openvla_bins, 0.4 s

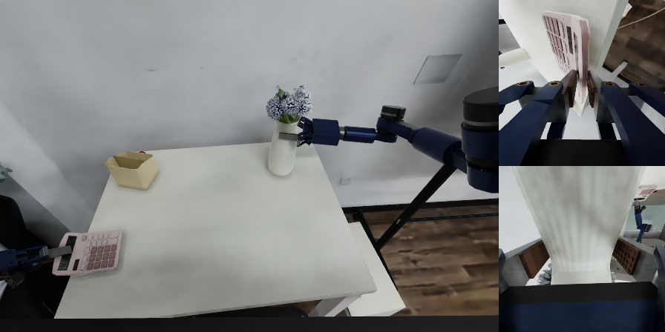R 102 -124 773, -99 -10 10, -14 72 -68, 69. L -500 233 635, 52 5 85, -71 59 39, 14. Base. Camera 673, 0 -69 -73

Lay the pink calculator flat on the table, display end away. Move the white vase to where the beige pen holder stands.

127 125 125 128 128 128 207 127 123 124 128 128 129 28 128 128 128
